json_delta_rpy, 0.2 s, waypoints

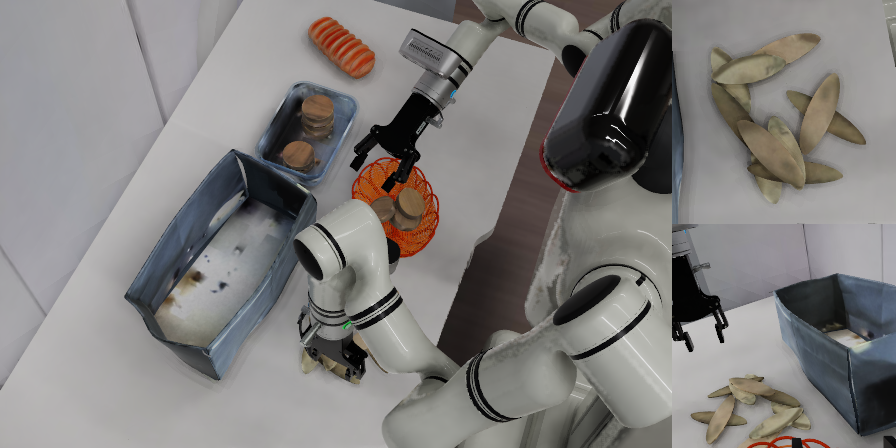R 347 -136 103, 28 86 -43, 90 -38 -19, 61. L 283 174 102, 0 0 -100, -98 18 0, 47. Camera 98 595 1227, 20 -47 -86, -92 -39 0

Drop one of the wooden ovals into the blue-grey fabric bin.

{"left": {"position": {"x": 6.2, "y": -6.2, "z": -0.9}, "rotation": {"roll": 0.0, "pitch": 0.0, "yaw": 14.0}, "grip": 0.75}}
